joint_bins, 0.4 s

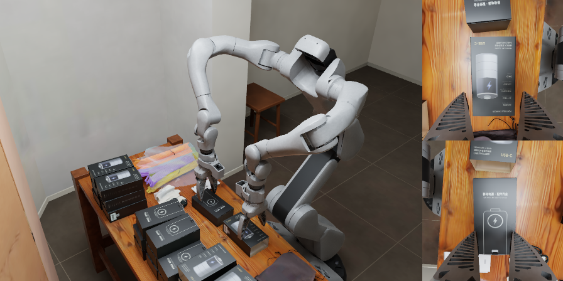R joints 60 -29 -148 -116 65 -38 14, 389 -170 84, 0 0 -100, 99 11 0, 72. L joints -52 29 133 -118 -80 52 -1, 362 116 84, 0 -1 -100, -100 -4 0, 114. Base. Head 0 49. Camera 1180 1017 1353, -47 -68 -56, -83 56 0

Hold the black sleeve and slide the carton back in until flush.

128 127 127 128 126 129 128 239 128 128 128 128 128 128 128 243 128 128 128 128 128
